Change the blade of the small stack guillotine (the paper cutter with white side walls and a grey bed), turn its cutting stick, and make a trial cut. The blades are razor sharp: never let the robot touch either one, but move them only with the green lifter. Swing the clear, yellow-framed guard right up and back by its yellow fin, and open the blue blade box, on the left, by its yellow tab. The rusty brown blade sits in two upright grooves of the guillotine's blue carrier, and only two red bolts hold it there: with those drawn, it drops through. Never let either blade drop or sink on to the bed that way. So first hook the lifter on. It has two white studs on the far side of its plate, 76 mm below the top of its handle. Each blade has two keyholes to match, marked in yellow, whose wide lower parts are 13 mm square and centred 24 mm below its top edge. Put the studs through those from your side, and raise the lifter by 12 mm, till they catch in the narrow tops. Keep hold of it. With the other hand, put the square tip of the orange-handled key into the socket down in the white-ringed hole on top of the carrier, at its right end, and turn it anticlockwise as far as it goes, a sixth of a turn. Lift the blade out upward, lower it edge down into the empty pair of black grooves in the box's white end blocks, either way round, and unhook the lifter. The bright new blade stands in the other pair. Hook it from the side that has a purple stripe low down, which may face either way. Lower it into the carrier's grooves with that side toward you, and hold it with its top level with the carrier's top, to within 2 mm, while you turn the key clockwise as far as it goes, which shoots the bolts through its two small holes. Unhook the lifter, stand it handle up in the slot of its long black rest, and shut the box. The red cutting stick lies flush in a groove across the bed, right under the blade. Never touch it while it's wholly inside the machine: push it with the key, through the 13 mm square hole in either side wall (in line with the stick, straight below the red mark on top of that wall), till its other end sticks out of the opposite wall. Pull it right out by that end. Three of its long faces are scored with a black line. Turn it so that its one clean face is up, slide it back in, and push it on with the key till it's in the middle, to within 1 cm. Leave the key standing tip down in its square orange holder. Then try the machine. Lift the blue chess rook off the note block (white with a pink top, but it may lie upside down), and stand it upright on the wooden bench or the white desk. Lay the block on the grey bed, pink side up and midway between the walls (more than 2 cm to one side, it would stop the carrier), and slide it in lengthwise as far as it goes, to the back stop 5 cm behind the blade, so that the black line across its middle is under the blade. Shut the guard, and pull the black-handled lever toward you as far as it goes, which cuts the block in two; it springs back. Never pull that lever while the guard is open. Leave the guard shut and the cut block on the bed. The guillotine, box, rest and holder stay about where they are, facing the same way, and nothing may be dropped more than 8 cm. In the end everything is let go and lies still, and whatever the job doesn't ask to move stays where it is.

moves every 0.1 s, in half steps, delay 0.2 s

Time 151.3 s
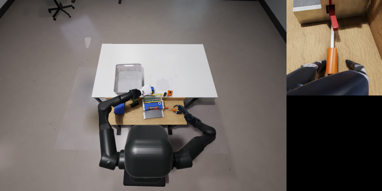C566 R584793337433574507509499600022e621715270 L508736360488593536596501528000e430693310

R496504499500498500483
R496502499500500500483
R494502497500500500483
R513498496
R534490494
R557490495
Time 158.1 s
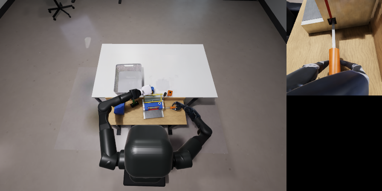C566 R579787341432571481493520598021e617721272 L508736360488593536596501528000e430693310

R476498499
R514498503
R552496507
R561488516509494492490
R554478526517488483490
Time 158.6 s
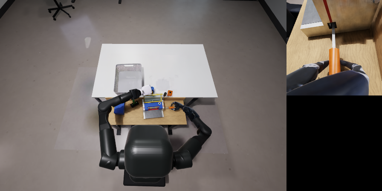C566 R578788340431570480491520598021e617720273 L508736360488593536596501528000e430693310

R530466533523482480490
R514462537526480477490
R504460535527478479490
R497458534527474482490
R496460533524474482490
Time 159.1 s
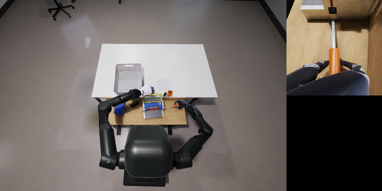C566 R585783347450585485477504597021e617716275 L508736360488593536596501528000e430693310

R496460533524476482490
R491456534526474483490
R490456530526474483490
R490456530524474482490
R489456528523474483490
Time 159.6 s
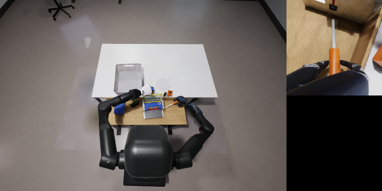C566 R584776353467594494455490589021e617712278 L508736360488593536596501528000e430693310

R486452531524472485490
R484452530524472485490
R484450530524474485490
R484446527524474485490
R483444525523472483490e500454520
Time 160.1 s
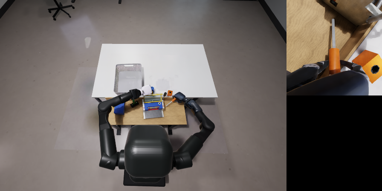C566 R580768359481598506436483575021e617707281 L508736360488593536596501528000e430693310

R486442525524472482490e499448521
R486430531528472483490
R484424532528474486490
R487432524524474485490
R487436521524474485490e499446516
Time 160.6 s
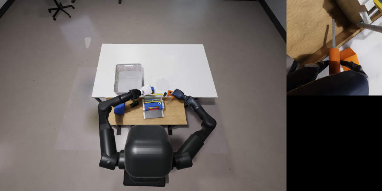C566 R576755365493597525416481551021e616698285 L508736360488593536596501528000e430693310

R490432521527476485490e499440513
R493420530531478483490
R494414534534478486490
R496428527530478485490
R499438524530482485490e496452507
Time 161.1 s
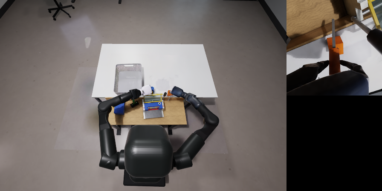C566 R572743368498590543405484528021e616689287 L508736360488593536596501528000e430693310

R497440525531482483490e494452508
R497434531534482483490
R494432537535484485490
R501470524523492489490
R501492516514496494490
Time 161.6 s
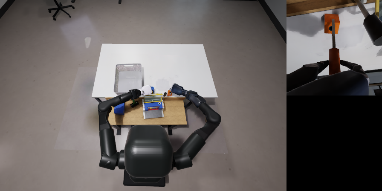C566 R571731374501575566400495508021e615683289 L508736360488593536596501528000e430693310

R504508510510498496490e491496508
R501512510509498494490e490498510
R499502510506498497490
R496488510
R501494504
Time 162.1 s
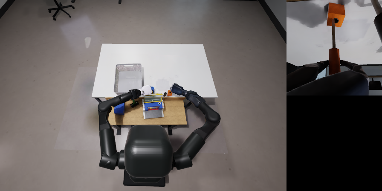C566 R572733375503571571400498505021e614682290 L508736360488593536596501528000e430693310

R501494504
R501494504
R501494504
R503496503
R503496503
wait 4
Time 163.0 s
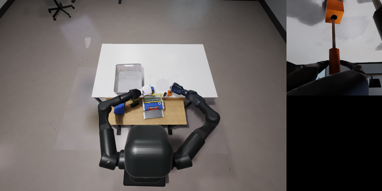C566 R572733376502570571400498506021e613682290 L508736360488593536596501528000e430693310

R500506500497500497490 L500512489
R497514500494500497490 L497522477503498500500
R496520499 L499518459504500501500
R496524499 L500512443504502501500
R497528497 L506504435506506503500
R499530496 L507510425506508506500
R499524496 L507518422506510506500
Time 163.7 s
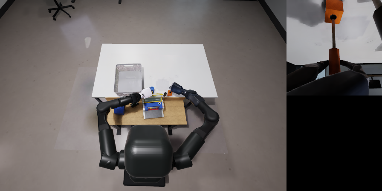C566 R571734377503571571400499506021e613683291 L508736352488590542596499529000e427695309

R499516496 L507526419504510504500
R500510497 L507538419506510506500
R500508497 L509546421506512506500e499560487
R501508496 L507558425506512506500e500578483
R501508496 L506566426504512504500
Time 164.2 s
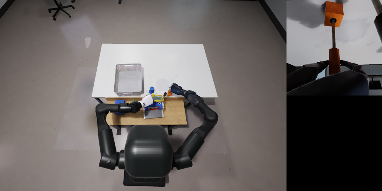C566 R571736377503571570400499506021e612684292 L510737337489584554597498523000e425700307

R500506497 L504574434503510506500
R500504497 L499578445504508507500e503586469
R500504497 L499578456508506506500e500596460
L499582462507504504500
L497586472508502506500
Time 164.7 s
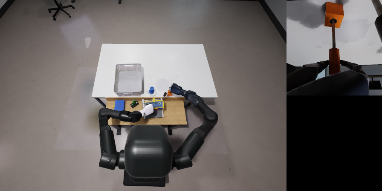C566 R571737377503571570400499506021e612684292 L512751324493576565599498513000e425718301

L496584482510502504500e499574453
Re496490504 L496582493510500504500e496572450
Re496490504 L493582499508498503500
R499492504 L491576511510498504500
R499492504 L491570520510498504500
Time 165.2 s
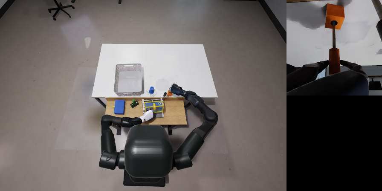C566 R572739376504572570400500506021e612684292 L512768322493567574599500510000e425733292

R497494503 L494544514506498503500e502536467
R499496501 L494528517504496501500e500532472
L497524520504496499500
L497518514
L496508507
